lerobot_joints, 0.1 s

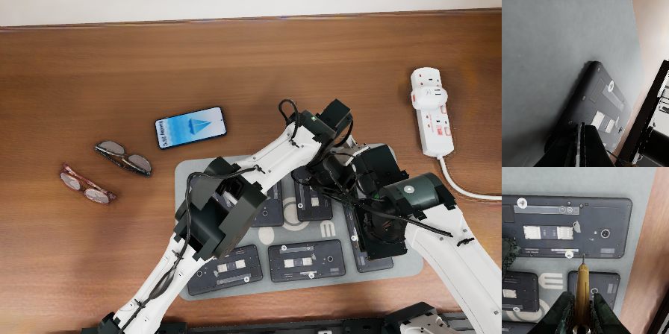R joints 16 72 49 -68 0 99, 175 -196 100, -2 0 -100, -99 -14 2, 10. L joints -46 148 118 -54 51 -7, 267 -198 21, -50 -60 -63, -41 -48 78, 0. Camera 35 20 886, 34 0 -94, -3 -100 -1
{"right_j1.pos": 15.8, "right_j2.pos": 71.7, "right_j3.pos": 49.2, "right_j4.pos": -68.1, "right_j5.pos": -0.2, "right_j6.pos": 98.7, "right_grip.pos": 11, "left_j1.pos": -45.8, "left_j2.pos": 148.4, "left_j3.pos": 118.1, "left_j4.pos": -54.4, "left_j5.pos": 50.9, "left_j6.pos": -7.2, "left_grip.pos": 0}

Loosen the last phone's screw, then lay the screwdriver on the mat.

{"right_j1.pos": 16.4, "right_j2.pos": 71.5, "right_j3.pos": 48.6, "right_j4.pos": -67.7, "right_j5.pos": 0.4, "right_j6.pos": 71.4, "right_grip.pos": 0, "left_j1.pos": -46.1, "left_j2.pos": 149.0, "left_j3.pos": 118.4, "left_j4.pos": -55.0, "left_j5.pos": 49.3, "left_j6.pos": -7.2, "left_grip.pos": 0}
